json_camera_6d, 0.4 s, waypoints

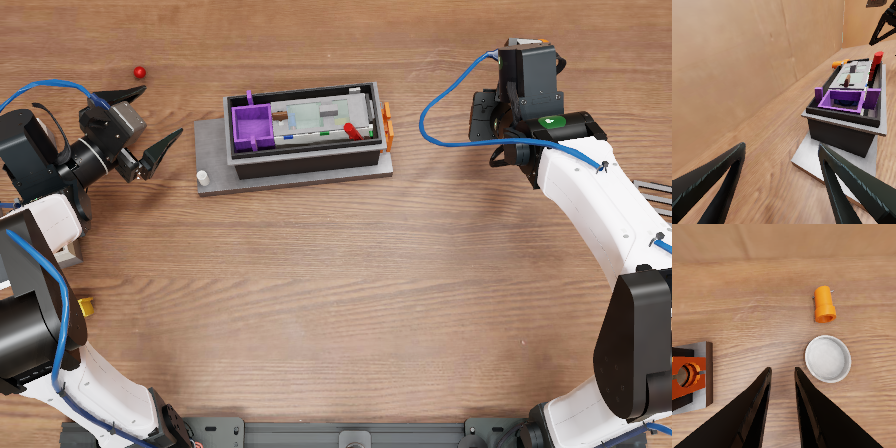R 232 -165 867, 6 -33 94, 100 7 -4, 25. L -251 -155 854, 67 -61 42, 65 76 7, 74. Camera 895, 1 -31 -95
{"right": {"position": [0.232, -0.165, 0.867], "rotation": [0.049, -0.943, -0.329, 0.997, 0.065, -0.038], "gripper": 0.025}, "left": {"position": [-0.251, -0.155, 0.854], "rotation": [0.361, -0.232, -0.903, 0.649, 0.758, 0.065], "gripper": 0.074}}

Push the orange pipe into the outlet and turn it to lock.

{"right": {"position": [0.303, -0.207, 0.910], "rotation": [0.047, -0.942, -0.333, 0.998, 0.055, -0.016], "gripper": 0.025}, "left": {"position": [-0.251, -0.155, 0.854], "rotation": [0.361, -0.232, -0.903, 0.649, 0.758, 0.065], "gripper": 0.074}}
